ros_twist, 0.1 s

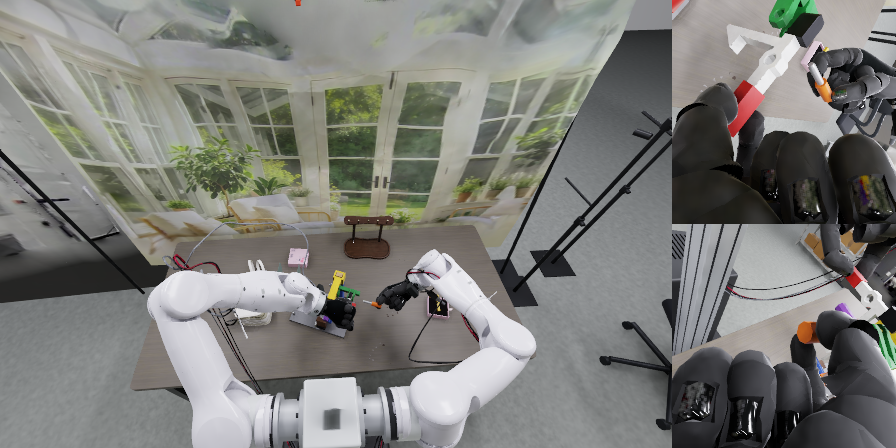R 363 -171 265, -37 92 13, 9 -10 99, 12, tips -12 -139 203, -1 -149 192, -10 -118 108, 4 -116 106, 15 -113 97. L 319 -48 278, 30 -8 -95, -34 -94 -2, 13, tips -8 146 195, -1 153 180, -8 128 111, 4 125 96, 20 119 86. Camera -103 -8 1268, 65 -3 -76, -5 -100 -1

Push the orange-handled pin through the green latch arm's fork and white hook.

right_twist: {linear: {x: 0.014, y: 0.032, z: -0.017}, angular: {x: 0.00, y: 0.00, z: 0.00}}
right_gripper: {position: 0.000}
right_thumb: {thumb_x: 0.000, thumb_y: 0.000, thumb_z: 0.000}
right_index: {index_x: 0.000, index_y: 0.000, index_z: 0.000}
right_middle: {middle_x: 0.000, middle_y: 0.000, middle_z: 0.000}
right_ring: {ring_x: 0.000, ring_y: 0.000, ring_z: 0.000}
right_little: {little_x: 0.000, little_y: 0.000, little_z: 0.000}
left_twist: {linear: {x: 0.000, y: 0.000, z: 0.000}, angular: {x: 0.00, y: 0.00, z: 0.00}}
left_gripper: {position: 0.000}
left_thumb: {thumb_x: 0.000, thumb_y: 0.000, thumb_z: 0.000}
left_index: {index_x: 0.000, index_y: 0.000, index_z: 0.000}
left_middle: {middle_x: 0.000, middle_y: 0.000, middle_z: 0.000}
left_ring: {ring_x: 0.000, ring_y: 0.000, ring_z: 0.000}
left_little: {little_x: 0.000, little_y: 0.000, little_z: 0.000}
